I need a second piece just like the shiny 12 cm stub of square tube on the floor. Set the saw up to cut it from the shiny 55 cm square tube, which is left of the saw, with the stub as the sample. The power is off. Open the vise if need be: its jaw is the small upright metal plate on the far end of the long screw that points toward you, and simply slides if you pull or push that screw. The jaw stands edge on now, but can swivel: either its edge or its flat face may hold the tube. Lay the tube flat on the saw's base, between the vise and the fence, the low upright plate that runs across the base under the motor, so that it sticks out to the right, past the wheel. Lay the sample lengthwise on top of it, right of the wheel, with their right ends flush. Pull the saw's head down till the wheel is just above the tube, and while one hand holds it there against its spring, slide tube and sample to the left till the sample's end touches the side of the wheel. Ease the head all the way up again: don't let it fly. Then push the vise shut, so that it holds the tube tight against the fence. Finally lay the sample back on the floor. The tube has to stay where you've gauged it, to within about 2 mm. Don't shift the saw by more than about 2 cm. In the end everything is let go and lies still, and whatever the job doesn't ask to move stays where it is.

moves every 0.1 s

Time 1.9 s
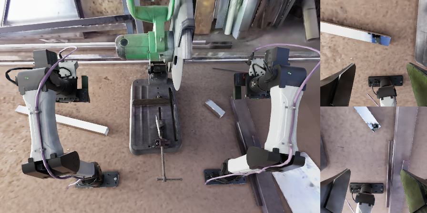C558 R592651358499588548600500503087 L418651352502588547600498501087

R499503502499499500485 L496503501499498499485
R498506504498498499485 L492506502498496499485
R497515509496495499490 L483515504496490497491
R495524514494492498500 L475523506493486495500
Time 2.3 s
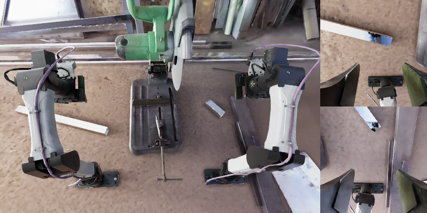C558 R592653359498589546600500504072 L415653352500589545600497506073

R493530518493489497500 L469530508491481493500
R492531520493488496500 L467531510491480492500
R495522516495490496500 L477523508494485494500
R496522516496490496500 L478522507494484494500
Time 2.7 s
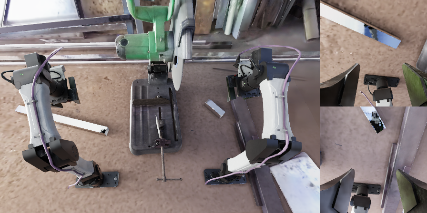C558 R589662364495592538599500514072 L405661355497593537597493524073

R497524517495490495500 L476523507494483493500
R498522513495491496500 L478521505494485494500
R497525515494490495500 L475525505493483493500
R497527515494489495500 L475526506493482493500
